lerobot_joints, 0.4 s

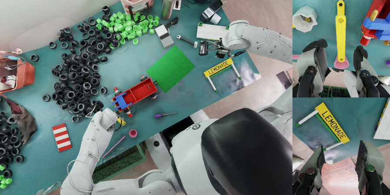R joints 39 -23 -40 -108 0 -22 77, 370 -340 258, 1 0 -100, 86 -51 0, 48. L joints -20 -27 48 -108 -41 42 -33, 326 332 129, 0 0 -100, 27 -96 1, 37. Camera 296 130 1265, 4 -2 -100, -48 -88 0
{"right_j1.pos": 39.2, "right_j2.pos": -22.8, "right_j3.pos": -39.6, "right_j4.pos": -107.8, "right_j5.pos": 0.5, "right_j6.pos": -21.6, "right_j7.pos": 76.8, "right_grip.pos": 40, "left_j1.pos": -20.4, "left_j2.pos": -27.0, "left_j3.pos": 47.6, "left_j4.pos": -108.4, "left_j5.pos": -40.6, "left_j6.pos": 41.6, "left_j7.pos": -33.3, "left_grip.pos": 31}

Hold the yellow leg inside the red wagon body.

{"right_j1.pos": 39.3, "right_j2.pos": -22.8, "right_j3.pos": -39.6, "right_j4.pos": -107.8, "right_j5.pos": 0.5, "right_j6.pos": -21.6, "right_j7.pos": 76.7, "right_grip.pos": 40, "left_j1.pos": -15.8, "left_j2.pos": -29.5, "left_j3.pos": 46.8, "left_j4.pos": -105.7, "left_j5.pos": -42.1, "left_j6.pos": 40.1, "left_j7.pos": -30.0, "left_grip.pos": 31}
